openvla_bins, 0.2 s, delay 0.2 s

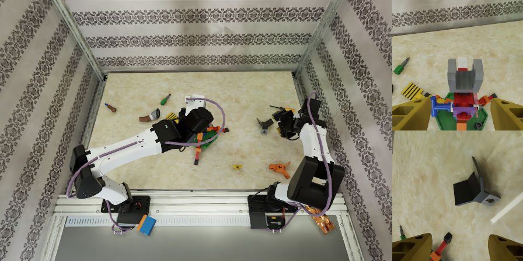R 357 -32 951, -23 -12 97, 43 88 21, 49. L 5 -66 814, 21 -49 84, 97 18 -14, 53. Camera 966, -2 -49 -87

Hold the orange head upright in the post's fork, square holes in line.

135 146 121 108 140 166 137 128 128 128 128 128 128 149
